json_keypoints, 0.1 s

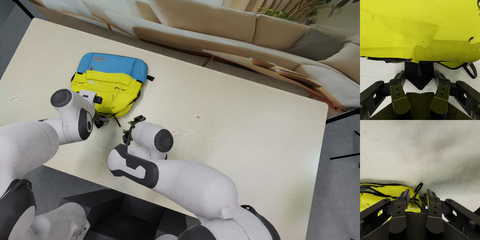R 443 90 86, 13 59 -79, -97 22 1, 33. L 441 256 20, 0 0 -100, 7 -100 0, 55. Camera 324 -178 1003, 23 7 -97, 28 -96 0
{"right": {"points": [427.8, 18.6, 181.3, 469.1, 83.8, 85.8, 417.6, 95.6, 86.1]}, "left": {"points": [440.8, 255.9, 139.5, 443.8, 218.5, 19.5, 438.5, 293.1, 19.5]}}

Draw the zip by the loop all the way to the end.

{"right": {"points": [427.6, 38.8, 175.1, 468.9, 102.3, 78.3, 417.2, 114.3, 78.7]}, "left": {"points": [440.6, 255.8, 139.5, 442.3, 238.5, 19.5, 439.8, 273.1, 19.5]}}
